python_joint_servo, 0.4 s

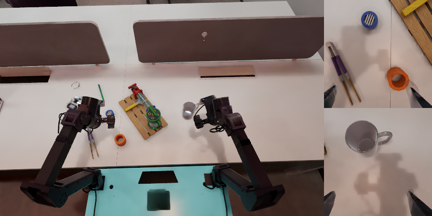R joints 11 60 60 -57 -3 -6, 264 -244 177, 50 15 -85, 30 -95 0, 88. L joints -12 66 67 -69 -5 -11, 247 265 174, 34 -1 -94, -1 -100 1, 88. Camera -112 -27 968, 48 0 -88, -3 -100 -1
right.servo_j([0.184, 1.049, 1.052, -0.986, -0.056, -0.100])
right.gripper.move(0.088)
left.servo_j([-0.212, 1.154, 1.176, -1.199, -0.085, -0.187])
left.gripper.move(0.088)

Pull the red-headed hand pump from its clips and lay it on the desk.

right.gripper.move(0.084)
left.servo_j([-0.212, 1.153, 1.177, -1.204, -0.089, -0.187])
left.gripper.move(0.086)
